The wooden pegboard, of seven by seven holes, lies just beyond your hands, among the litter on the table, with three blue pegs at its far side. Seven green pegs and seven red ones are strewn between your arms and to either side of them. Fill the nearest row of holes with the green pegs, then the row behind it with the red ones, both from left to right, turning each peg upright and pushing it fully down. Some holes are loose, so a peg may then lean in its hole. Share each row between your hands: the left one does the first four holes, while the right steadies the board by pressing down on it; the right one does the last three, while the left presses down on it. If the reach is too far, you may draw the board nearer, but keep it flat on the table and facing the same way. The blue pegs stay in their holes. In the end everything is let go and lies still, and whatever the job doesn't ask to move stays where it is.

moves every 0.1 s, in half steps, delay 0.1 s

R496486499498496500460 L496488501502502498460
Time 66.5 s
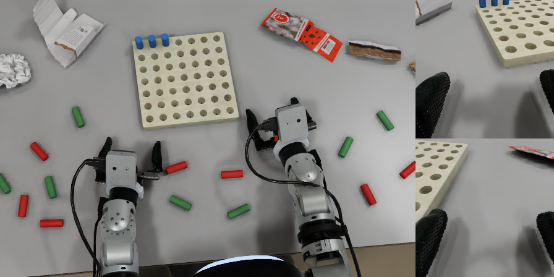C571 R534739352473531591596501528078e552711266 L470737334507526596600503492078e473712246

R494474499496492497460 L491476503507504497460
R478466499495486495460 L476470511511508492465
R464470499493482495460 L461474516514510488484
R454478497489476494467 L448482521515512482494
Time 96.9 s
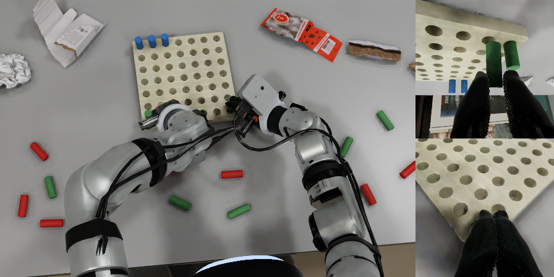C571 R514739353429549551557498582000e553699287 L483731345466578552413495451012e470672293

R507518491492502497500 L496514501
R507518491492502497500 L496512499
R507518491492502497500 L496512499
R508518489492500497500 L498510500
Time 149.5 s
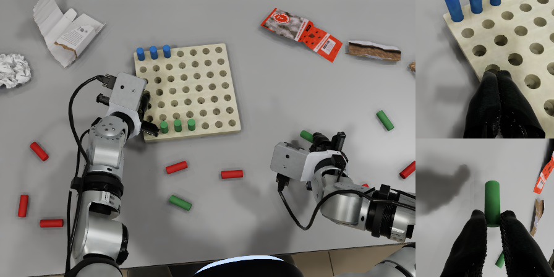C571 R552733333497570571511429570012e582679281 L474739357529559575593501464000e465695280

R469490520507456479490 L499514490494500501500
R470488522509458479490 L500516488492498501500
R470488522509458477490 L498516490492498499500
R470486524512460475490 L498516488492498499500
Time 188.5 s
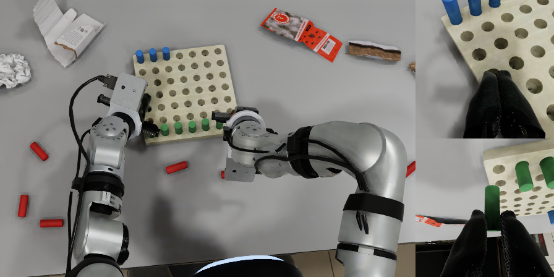C571 R518726341499582557400496504012e553660302 L474739357529560575593500464000e465695280

R490510502500492488490e486512502 L497512491
R488510500501492492490 L497512491
R492508501501496496490 L496514489
R488510498 L497514491
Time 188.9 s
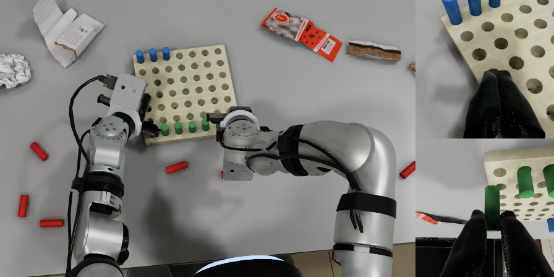C571 R518728342503582557400502501012e550661302 L474739357529560575593500464000e465695280

R490512497 L497514491
R492512499 L495514491
R492510499 L497512491
R492510499 L497512491
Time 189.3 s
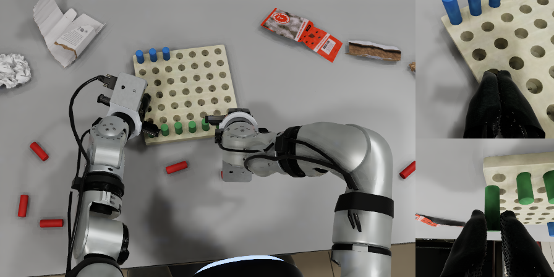C571 R517730342503582557400503501012e550663302 L474739357529560575593500464000e465695281

R492508499 L497512491
R492506499 L497514491
R492502499 L495514491
R492502497 L497514491
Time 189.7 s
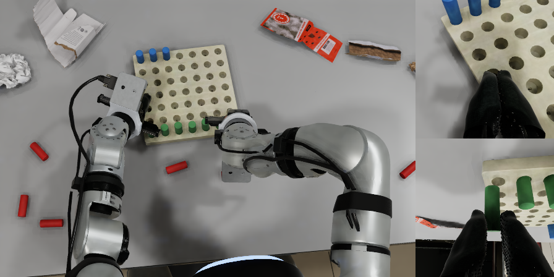C571 R517731342503582557400503502012e549664302 L474739357529560575593500464000e465695281

R494502497 L497512491
R494500497 L497512491
R494500497 L497512491
R496502497 L496514489
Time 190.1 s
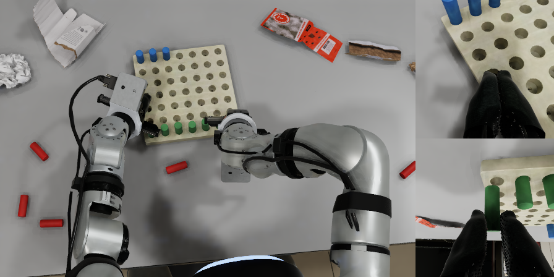C571 R517731342503582558400503501012e549664302 L474739357529560575593500464000e465695281

L495514491
L497514491
L496514489
L497512491
R498506500 L497512491
R498510500 L495514491
R500512502 L497514491
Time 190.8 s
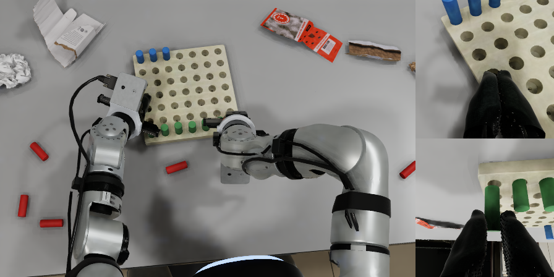C571 R516732341502582557400502500012e549665302 L474739357529560575593500464000e465695280

R503508505 L497514491
R501508504 L497512491
R501506504 L497512491
R501504506 L497512491
